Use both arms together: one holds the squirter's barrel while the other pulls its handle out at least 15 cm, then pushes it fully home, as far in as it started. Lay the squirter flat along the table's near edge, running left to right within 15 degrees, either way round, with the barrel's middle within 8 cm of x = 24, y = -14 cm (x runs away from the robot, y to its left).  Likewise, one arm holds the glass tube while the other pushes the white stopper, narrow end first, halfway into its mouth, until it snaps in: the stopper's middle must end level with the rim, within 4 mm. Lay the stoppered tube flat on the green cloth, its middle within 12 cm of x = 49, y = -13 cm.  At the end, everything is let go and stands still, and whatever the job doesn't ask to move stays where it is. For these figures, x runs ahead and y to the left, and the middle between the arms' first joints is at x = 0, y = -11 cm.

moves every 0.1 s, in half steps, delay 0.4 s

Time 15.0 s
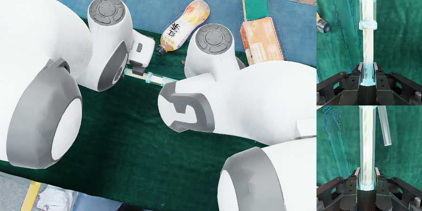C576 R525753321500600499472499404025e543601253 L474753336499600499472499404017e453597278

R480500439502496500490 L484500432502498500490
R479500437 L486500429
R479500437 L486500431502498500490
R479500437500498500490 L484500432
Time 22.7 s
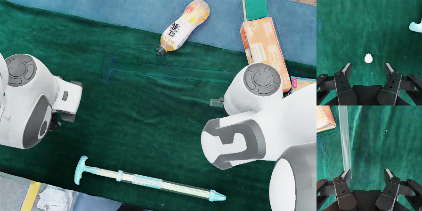C576 R548757307500600500493500400062e556598252 L435757312500600500480500402061e432593280

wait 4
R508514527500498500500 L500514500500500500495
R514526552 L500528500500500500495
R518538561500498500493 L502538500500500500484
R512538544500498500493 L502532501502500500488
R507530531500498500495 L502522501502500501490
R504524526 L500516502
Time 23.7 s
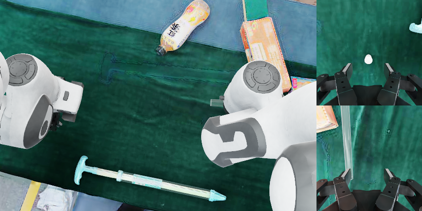C576 R550759312500600500494500400062e557601253 L435760311500600499480499402056e432595281

R505516519 L500512500
R502516508500500500483 L499510502500500500493
R500518502500500500483 L496510501500500500493
R500518500500500500486 L498510500500502500494
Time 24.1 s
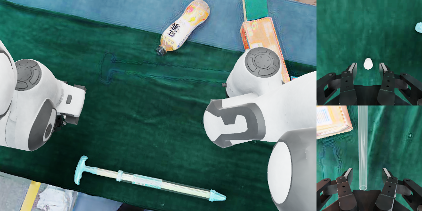C576 R552766319500600500495500400055e559609257 L436765311500600500480500402044e432600284

R500518502 L500510500
R499514502 L500508500
R499514502 L500508500
R500514502 L500508500
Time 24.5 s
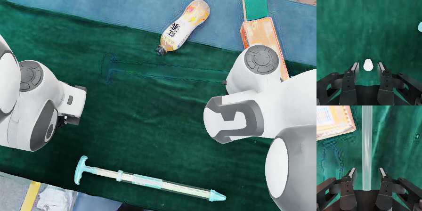C576 R552769320500600500495500400038e559613259 L435767311500600499480499402037e433602285

R500510502500500500462 L500506502502500500464
R500504502500500500462 L500502502502500500464
R500500500500500500465 L500500500500500500467
R500500500500500500475 L500500500500500502476
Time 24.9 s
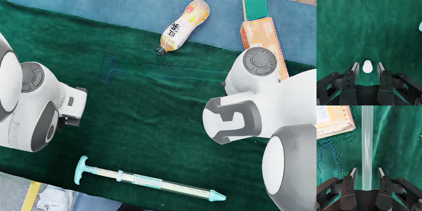C576 R552772320500600500495500400038e559615259 L435768311500600499479499402036e433604286

R500500498500500500482 L500500500500500502482
R500500500500500500482 L500500500500500500482
R498500500500500500482 L500500500500500500482
hold
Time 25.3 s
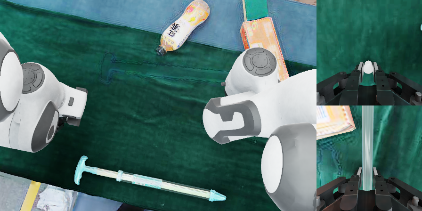C576 R553772320500600500495500400018e559616260 L436769311500600500479500402018e433604286

hold
hold
hold
hold
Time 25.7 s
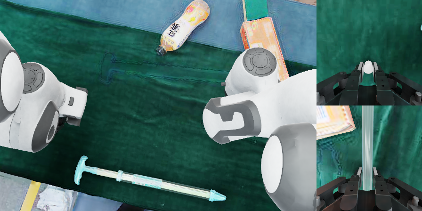C576 R553772320500600500495500400018e559616260 L436769311500600500480500402018e433604286

hold
hold
hold
R501486498 L498476500
R501472498 L498450500
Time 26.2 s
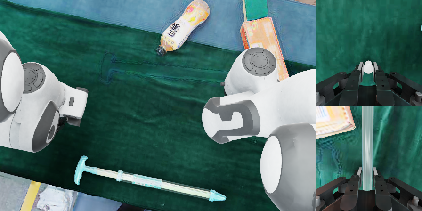C576 R552772321500600500495500400018e559615260 L436769311500600500479500402018e433603285

R493448497501500504490 L520420499497500488490
R486438495501502506490 L540412497495500477490
R466442487501504514490 L553432500492500467490
R453452482501504520490 L554452502491500463490
R440468481502504526490 L568466503493500461490
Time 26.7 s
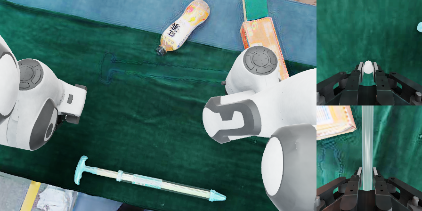C576 R552767321500600500495500400018e559611258 L437760312502600499479500402018e428598282

R444474482504506526490 L569462504493500463490
R441478483504506526490 L564462503494500464490
R439478484504506524490 L567460505493500463490
R439478485504506524490 L565460507493500463490
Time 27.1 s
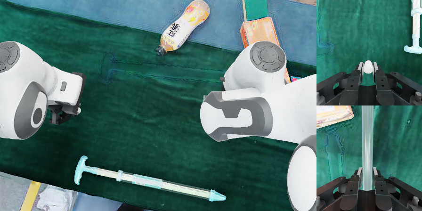C576 R543757318487599501492500400018e565604254 L449748312526596494479499402018e408591273

R441480485504506526490 L563460508493500463490
R441478485506506525490 L563458508493500463490
R443476487506506525490 L565458507493500463490
R445478486503506522490 L557462507492500467490
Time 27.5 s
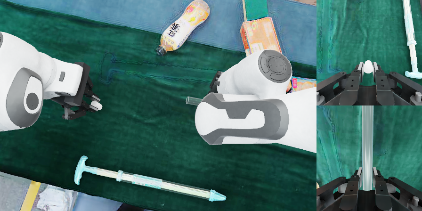C576 R530753315471596504487500401018e574603251 L463740313550586489479500402018e389597269

R452482489503504520490 L548470505494498473490
R466486494504504516490 L540474505497500478490
R483490496502502510490 L522484505499500488490
R489492498501502506490 L517494502500498492490
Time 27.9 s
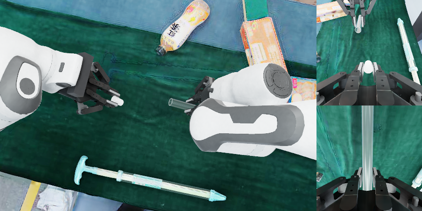C576 R518748311455589508482500402018e582606249 L476733314570570484479499402018e376608266

R488490501501502506490 L519500502501498494490
R483490498501502506490 L527502500500500492490
R489494496501502506490 L521502501
R492494500 L515502505499500496490
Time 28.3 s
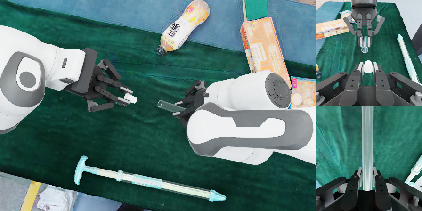C576 R514747310449585510481500402018e587610248 L481730314576563483479499402018e372615265

R490494500503500505490 L515500503
R490494500 L515502503499498496490
R491494498501502506490 L513502501
R496494501 L511500502501498496490
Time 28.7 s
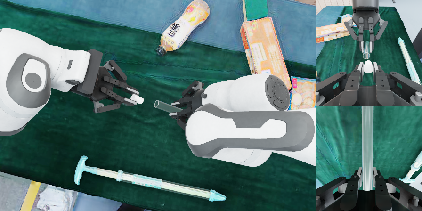C576 R511746310446584511480499402018e589611248 L486730313578560482478500402018e372618267

R499494502 L505500503
R499496502 L501498504
R498496500 L499498504
R498496500 L501496504
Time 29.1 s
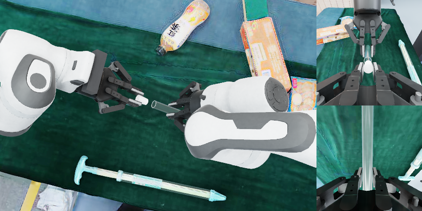C576 R509746309444582511479499402018e590612248 L489731313580558482479499402018e372620268

L501496504
R500496502 L501496504
R500496502 L499498504
hold
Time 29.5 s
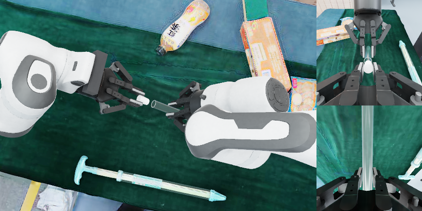C576 R509745309444582511479499402018e590612247 L489731313580557483479500402018e372621268

hold
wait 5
L505504497
L511508495
L513510495
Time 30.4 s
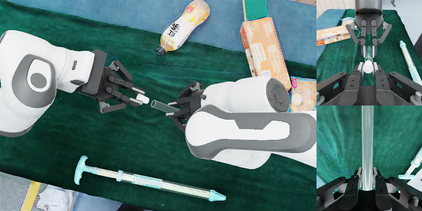C576 R509745309444582512479500402018e591612247 L489731314580557483479500402018e372621268

L514512497
L510508500
L506508501
L504506501
L504506501
